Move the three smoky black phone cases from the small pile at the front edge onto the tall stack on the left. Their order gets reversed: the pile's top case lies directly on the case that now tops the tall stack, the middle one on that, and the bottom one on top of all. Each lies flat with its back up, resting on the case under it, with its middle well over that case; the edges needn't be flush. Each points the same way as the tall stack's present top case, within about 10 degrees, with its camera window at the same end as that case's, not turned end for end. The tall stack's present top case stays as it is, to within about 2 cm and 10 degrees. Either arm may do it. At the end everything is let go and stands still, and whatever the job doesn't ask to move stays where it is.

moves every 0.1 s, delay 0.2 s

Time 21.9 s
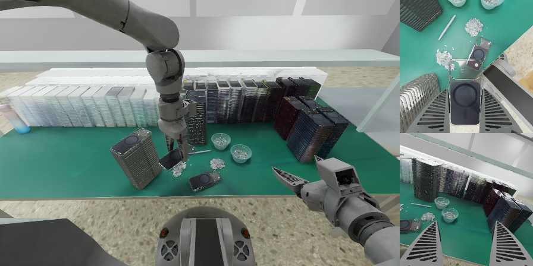C539 R579600335503540592595470510119e550558174 L480618358498600499574501433072e444478313 E500539

L489488498500497500500
L489487497500497500500
L494491498e498490494
L494491499500497500500
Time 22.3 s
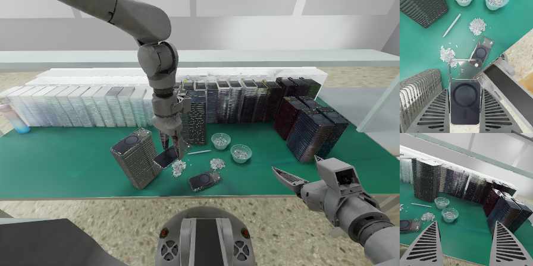C539 R579600335503540592595470510119e550558174 L476614357498600499577501436072e441475311 E500539

L494489498501497499500
L491488498501497499500
L490488498500497500500
L490487498500497500500
